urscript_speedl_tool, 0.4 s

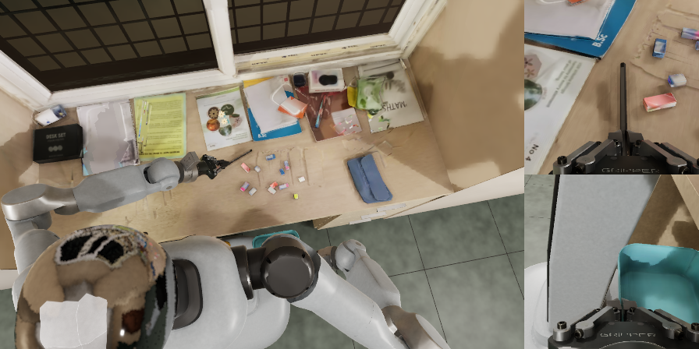R 54 1227 -2, -77 63 -7, -17 -9 98, 3. L -130 1177 373, 61 71 36, 51 -1 -86, 7. Camera 1193, 0 96 27, 100 0 0

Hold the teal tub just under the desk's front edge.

speedl(in_tool([-0.047, 0.058, 0.049, 0.01, 0.00, -0.01]), a=5) # right
rq_move(255) # right
speedl(in_tool([-0.007, -0.001, 0.008, 0.00, 0.00, 0.00]), a=5) # left
rq_move(255) # left
